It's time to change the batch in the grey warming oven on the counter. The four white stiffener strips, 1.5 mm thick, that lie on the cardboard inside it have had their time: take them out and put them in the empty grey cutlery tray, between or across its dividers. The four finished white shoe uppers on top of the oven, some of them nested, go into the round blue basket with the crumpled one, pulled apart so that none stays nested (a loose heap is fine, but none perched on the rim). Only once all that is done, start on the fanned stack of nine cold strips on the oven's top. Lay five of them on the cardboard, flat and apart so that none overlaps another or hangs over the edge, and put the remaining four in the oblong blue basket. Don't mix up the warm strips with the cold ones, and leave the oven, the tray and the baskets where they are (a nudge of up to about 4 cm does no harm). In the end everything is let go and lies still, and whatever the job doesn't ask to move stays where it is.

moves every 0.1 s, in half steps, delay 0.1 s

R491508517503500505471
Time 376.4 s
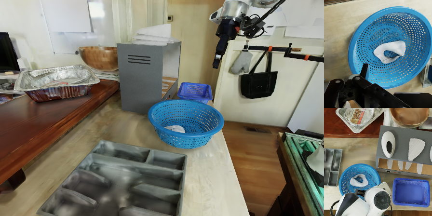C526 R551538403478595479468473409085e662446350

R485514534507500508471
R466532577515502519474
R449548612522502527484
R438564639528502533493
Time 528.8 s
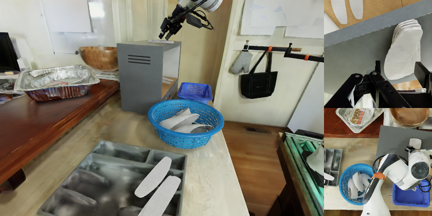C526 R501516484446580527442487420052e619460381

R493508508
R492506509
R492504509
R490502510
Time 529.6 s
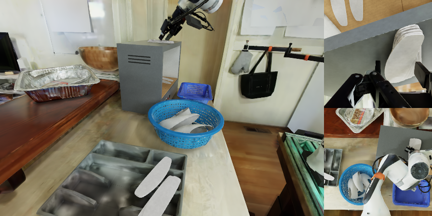C526 R502517484446580527442487420052e619460381

R492502507
R494502506
R494502506
R495502503
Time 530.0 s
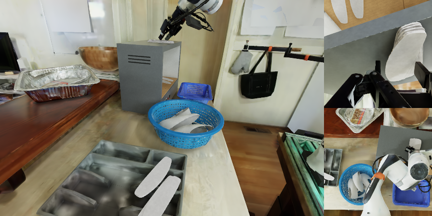C526 R501517485445579528442488420052e618460381

R495500503
R497498502
R497498502
R497498502
R497498502
R497498502
hold
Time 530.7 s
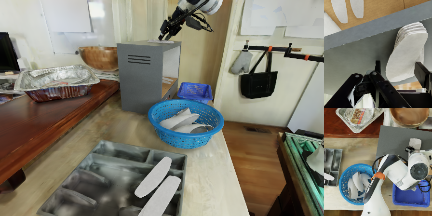C526 R501517485445579528442488420052e618460381

R498500501498500501484
R500500500498500501484
R499500498500500500487
hold
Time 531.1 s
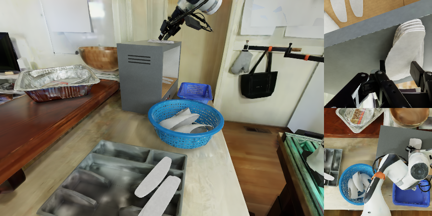C526 R500517485444578528442487420040e618460381

hold
hold
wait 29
R509484495498500501489
R514468492
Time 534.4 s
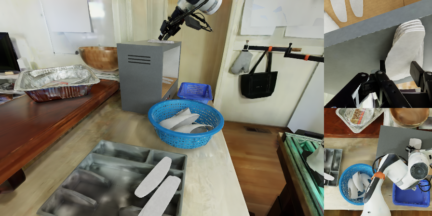C526 R500517485445578528442488420039e618460381

R539458480498502497490
R565448468499502494490
R612448446500504488490
R650452428500506484490
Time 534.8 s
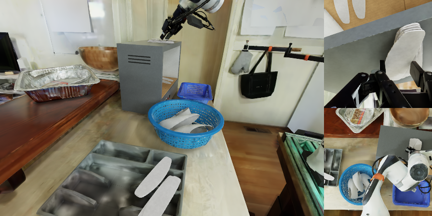C526 R504515484446579529441489420039e621458379

R678466413501510481490
R689478399500510479490
R666524396499510482490
R640564395498510485490
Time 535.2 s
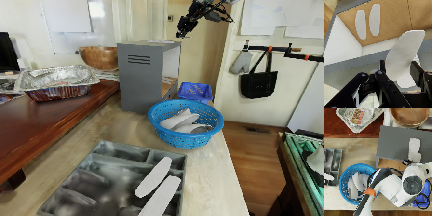C526 R526513475456584532437497422039e633450367

R589612410497510490490
R546638428498508497490
R511654443498508501490
R489656453498508501490
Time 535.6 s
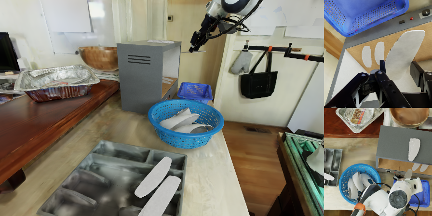C526 R541531462464588532434500425039e642446359

R468650477498508501490
R450642496498508501490
R423614535509504511490
R400592564516502521490
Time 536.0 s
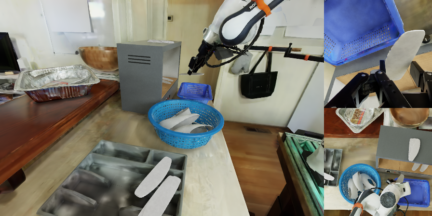C526 R539557455467589531432500427039e635449364

R386564590521500525490
R373542609522498527490
R364526621524498526490
R359520628524496526490
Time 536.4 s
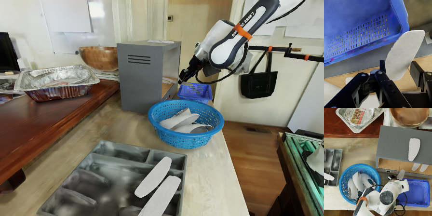C526 R527569463458582538432499426039e622456376

R370518627523496524490
R377518623522496522490
R395516610518496515490
R408512601513496511490
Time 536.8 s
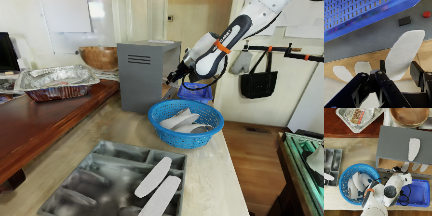C526 R512575475449574544433498426039e611468387

R420506587511496507490
R430502579510498506490
R444498564509498504490
R458496551506498503490
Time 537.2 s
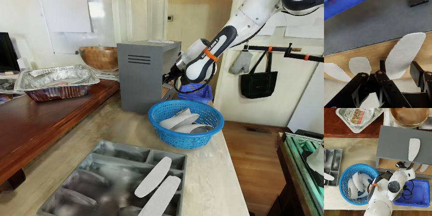C526 R503578483446571546434498425039e605477393

R470494540505498502490
R477490532
R484490528
R484490525
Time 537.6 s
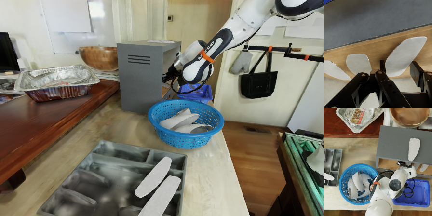C526 R500579486445570546434498425039e604480394

R486490524
R488492523
R491492517
R494494510
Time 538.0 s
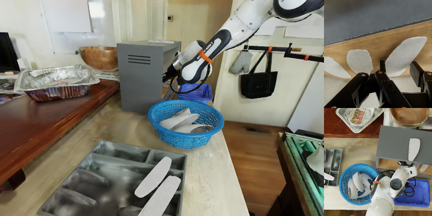C526 R499578488445569547434499425039e603481395

R498496504
hold
hold
hold
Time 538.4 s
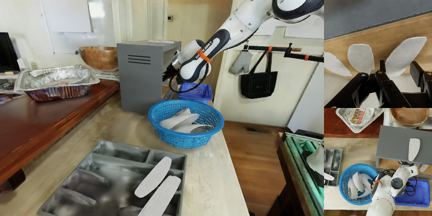C526 R498577489445569547434499425039e603482396

hold
hold
hold
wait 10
R502496499500500500514
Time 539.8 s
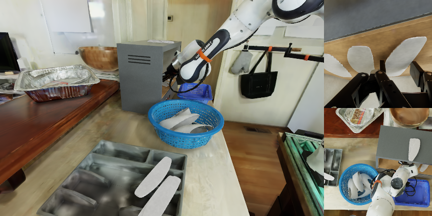C526 R498578489445569547434499425039e603482396

R502496499500500500512
R502496499500500500512
R502496499
R502496499
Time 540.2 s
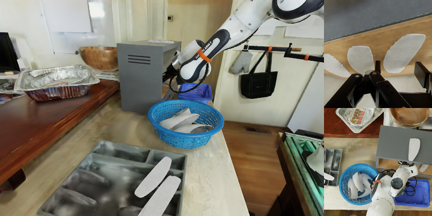C526 R498578489445569547434499425052e603482396

hold
hold
hold
hold
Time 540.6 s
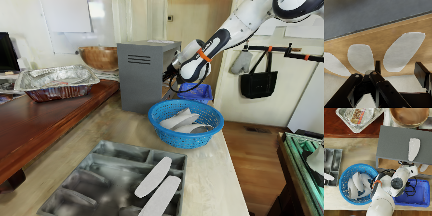C526 R498577489445569547434499425052e603481396

hold
hold
R512492489
R526484476
R549470456497500495500
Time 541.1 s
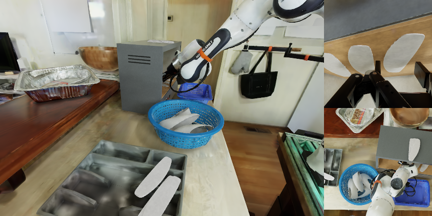C526 R499577488445570547434499425052e604480395

R568456438492502491500
R597440415482506480500
R619430398471508468500
R626400401469510465500
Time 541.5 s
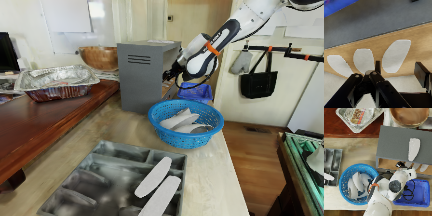C526 R508573481450575543434499425052e610471389

R622374410468512468500
R600348441478510482500
R577336470488508495500
R556332498495504503500
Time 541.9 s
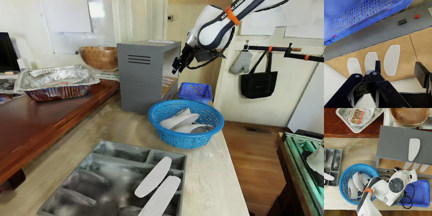C526 R523554470463587533432499427052e623455375

R543336515498502505500
R534334527499500507500
R523330537500500509500
R490340547501496511500
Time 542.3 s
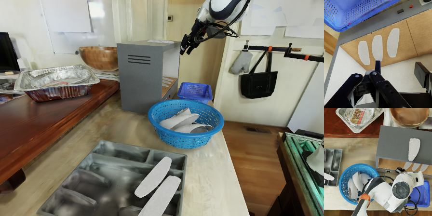C526 R531529469462587532431496428052e635449366

R460352555502492512500
R411398562502482515500
R371440569501476518500
R356482575503476517500
